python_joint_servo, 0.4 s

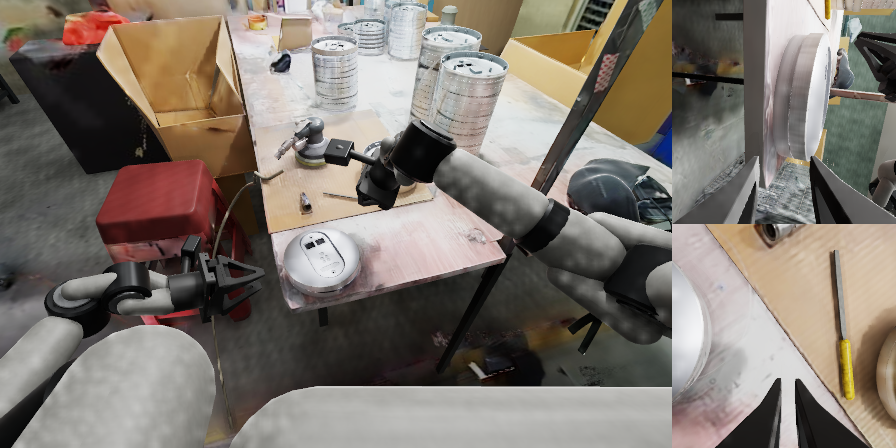R joints -32 20 -45 -114 -25 73 -58, 550 14 75, 33 32 -89, 92 -34 22, 8. L joints 30 62 24 -120 131 60 1, 394 207 31, 43 -84 -33, 15 -30 94, 32. Torso joints 465. Base. Camera 64 62 505, 70 1 -71, 1 -100 -1
right.servo_j([-0.561, 0.357, -0.779, -1.992, -0.439, 1.269, -1.005])
right.gripper.move(0.008)
left.servo_j([0.528, 1.078, 0.416, -2.090, 2.285, 1.046, 0.024])
left.gripper.move(0.032)
torso.move(0.465)
base.move(0.000, 0.000, 0.000)

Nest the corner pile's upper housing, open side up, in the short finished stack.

right.servo_j([-0.217, 0.496, -0.553, -2.350, -0.298, 1.264, -0.995])
right.gripper.move(0.000)
base.move(0.000, 0.000, -0.001)
